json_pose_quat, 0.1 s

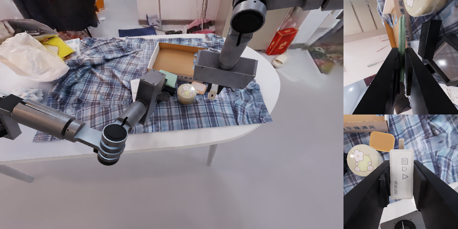R 722 -146 110, 30 -7 -95, -26 -97 -1, 23. L 762 29 97, 86 -29 -42, -33 32 -89, 6. Base. Head 0 60. Camera 372 -2 537, 50 -1 -86, -1 -100 0
{"right": {"position": [0.722, -0.146, 0.110], "rotation": [0.016, 0.979, -0.131, 0.156], "gripper": 0.023}, "left": {"position": [0.762, 0.029, 0.097], "rotation": [0.354, -0.421, 0.730, -0.406], "gripper": 0.006}, "base": [0.000, 0.000, 0.000], "head": [0.000, 1.048]}

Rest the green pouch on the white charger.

{"right": {"position": [0.722, -0.146, 0.111], "gripper": 0.019}, "left": {"position": [0.753, 0.042, 0.110], "rotation": [0.310, -0.446, 0.716, -0.439], "gripper": 0.002}, "head": [0.000, 1.045]}
